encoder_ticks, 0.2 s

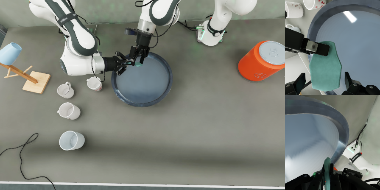R joints 19 8 13 -129 68 119 97, 340 -73 220, -39 73 -56, -79 4 61, 11. L joints -54 7 -7 -126 71 155 10, 359 -27 236, 61 -30 -73, -52 55 -66, 79. Camera 799 40 936, -34 -5 -94, 0 100 -5
2265,2141,2200,577,2817,3400,3155,11,1439,2129,1971,609,2860,3808,2165,79

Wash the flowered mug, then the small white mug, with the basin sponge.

2263,2151,2198,588,2813,3390,3165,0,1438,2134,1968,616,2855,3804,2169,79
